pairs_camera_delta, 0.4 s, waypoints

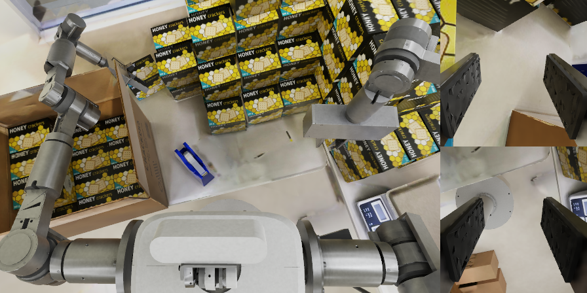R 273 -11 742, 5 30 95, 100 4 -7, 41. L -307 -241 1181, 68 36 64, 38 57 -73, 46. Camera 1179, -5 -29 -95

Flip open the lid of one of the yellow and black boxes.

R: position x=-1 y=-1 z=-2 rotation rx=-0.2 ry=+0.1 rz=+0.2 grip=-1 | L: position x=-22 y=-28 z=+10 rotation rx=+13.6 ry=+3.2 rz=+4.7 grip=+1
